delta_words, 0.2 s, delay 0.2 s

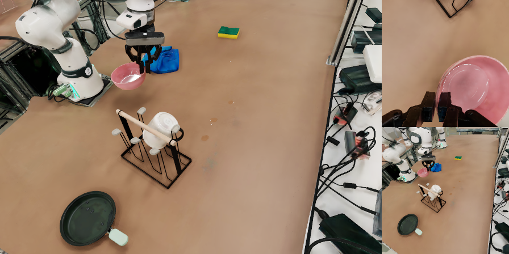R -239 575 806, -19 98 -6, -95 -20 -24, 4. Camera 739, -8 75 65, 99 11 0

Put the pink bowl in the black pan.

R left 27 up 78 near 89 tipaway 1 ccw 11 tipleft 1 close 4
